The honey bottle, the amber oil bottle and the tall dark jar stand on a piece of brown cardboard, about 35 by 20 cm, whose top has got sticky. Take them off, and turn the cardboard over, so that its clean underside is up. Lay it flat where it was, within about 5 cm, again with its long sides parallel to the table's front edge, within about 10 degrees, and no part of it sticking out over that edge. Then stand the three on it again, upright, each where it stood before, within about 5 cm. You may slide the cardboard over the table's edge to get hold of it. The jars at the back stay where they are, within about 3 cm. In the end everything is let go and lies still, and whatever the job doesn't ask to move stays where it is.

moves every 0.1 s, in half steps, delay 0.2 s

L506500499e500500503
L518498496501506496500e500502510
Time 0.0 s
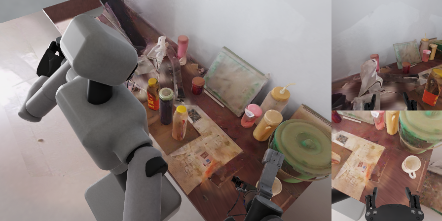C554 R572684306525583550586505449070e490653236 L446681472593528523524503403071e366681379

L539494490502512494500e500506523
L557490486503518492500e500508536
L576486478504524488500e501510547
L589484471504528485500e501510557
L597482462505532484500e505508565
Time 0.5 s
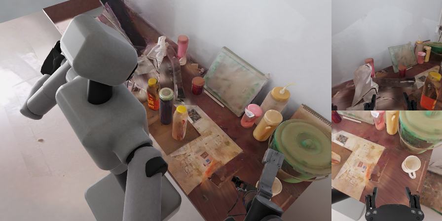C554 R572684306525583550586505449070e490653236 L453679471596524517517503401071e366681383

L601482450507536485500e506506573
L605482438507540485500e508502580
L603482428504542485500e512498586
L596486420503542487500e513492590
L589490413504542488500e515484591
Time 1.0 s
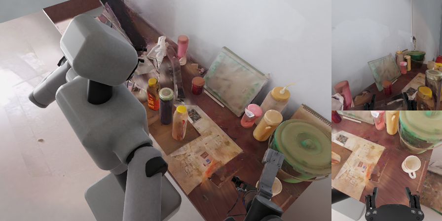C554 R572684306525583550586505449070e490653236 L480674458598509485484509402071e368682402

L577498408503540492500e518476593
L563508407504540495500e519466592
L547520408503538500500e522458589
L533530416502534504500e521450583
L518538425502532507500e521442580
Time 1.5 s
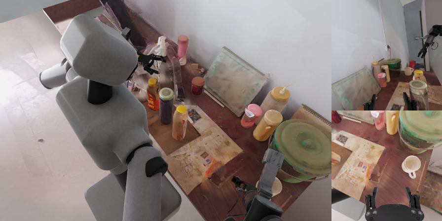C554 R572684306525583550586505449070e490653236 L499673435587501451452514414071e372677424

L504548440504528511500e521434573
L492556455504522514500e519428563
L479560471503516515500e516422554
L469564488504510518500e513420546
L456580504507506523500e508418535
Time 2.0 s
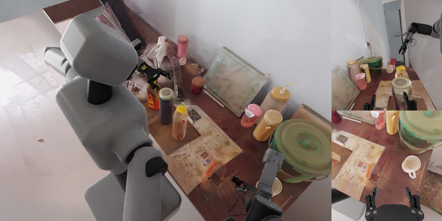C554 R572684306525583550586505449070e490653236 L502683419573507432432512428071e377660442

L444598519509502530500e507420526
L434614529511500531500e504436514
L426626539509496530500e502460504
L415638543509492530500e498474499
L418646542509492530500e497500498
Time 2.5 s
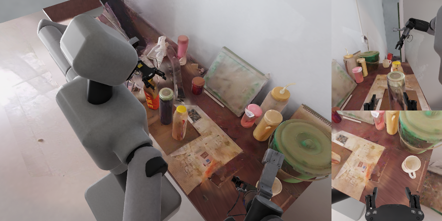C554 R572684306525583550586505449070e490653236 L494684423571516432430508429071e379635450

L428648540509492527500e498524503
L437646534506488525500e499536507
L451636523504488521500e497546510
L468620505503492515500e497554513
L486572492497494508500e499538512
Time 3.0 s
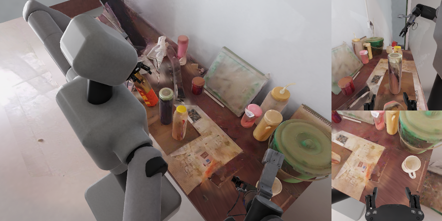C554 R572684306525583550586505449070e490653236 L476693438574533441437504423071e378617446

L486504517500494503500e500490497
L493502509e500494497
L496502502
hold
hold
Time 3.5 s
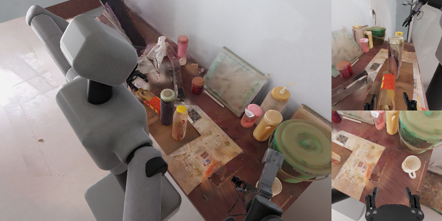C554 R572684306525583550586505449070e490653236 L473706438574537444440499420071e378622448

hold
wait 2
L500504503508502506500
L501508506514504514500
L505508507521506525500
L507514508528508532500
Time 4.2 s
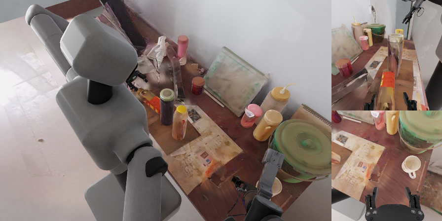C554 R572684306525583550586505449070e490653236 L472708439572542445439500420071e378621447

L507512508531510535500
L507512508533510536500
L509510507534510534500
L509510505531510532500
L510508497520510523500e497540513
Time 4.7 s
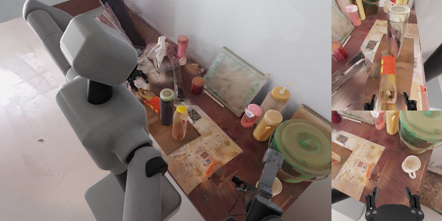C554 R572684306525583550586505449070e490653236 L472713442549576457434500425071e378615446

L509504495512506514500e497546513
L509500495506502505500
L508496493
L504498495
L504498498
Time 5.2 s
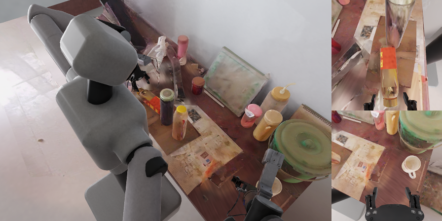C554 R572684306525583550586505449070e490653236 L473715443534589468430500428071e378621448

L502498497
L502500497
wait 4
L507512491
L514524483
L519536472
